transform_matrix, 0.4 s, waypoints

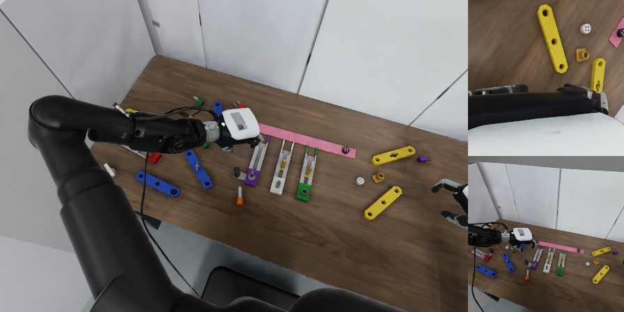R 413 -342 129, 14 31 -94, 79 54 30, 47, tips -49 123 171, -44 187 168, -39 122 101, -55 121 97, -76 122 92. L 412 189 121, 1 -1 -100, 51 -86 1, 49, tips 31 123 178, 29 189 176, 27 120 107, 46 120 106, 67 124 106. Camera 56 99 807, 42 13 -90, 31 -95 0
right matrix: -0.601 0.787 0.138 0.413 0.780 0.541 0.314 -0.342 0.173 0.297 -0.939 0.129; gripper: 0.047; thumb: -0.049 0.123 0.171; index: -0.044 0.187 0.168; middle: -0.039 0.122 0.101; ring: -0.055 0.121 0.097; little: -0.076 0.122 0.092
left matrix: 0.858 0.513 0.008 0.412 0.513 -0.858 -0.012 0.189 0.001 0.014 -1.000 0.121; gripper: 0.049; thumb: 0.031 0.123 0.178; index: 0.029 0.189 0.176; middle: 0.027 0.120 0.107; ring: 0.046 0.120 0.106; little: 0.067 0.124 0.106

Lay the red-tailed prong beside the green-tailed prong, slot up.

right matrix: -0.601 0.787 0.140 0.414 0.780 0.539 0.317 -0.341 0.173 0.300 -0.938 0.132; gripper: 0.045
left matrix: 0.555 0.832 0.004 0.381 0.832 -0.555 -0.012 0.363 -0.008 0.010 -1.000 0.117; index: 0.029 0.188 0.176
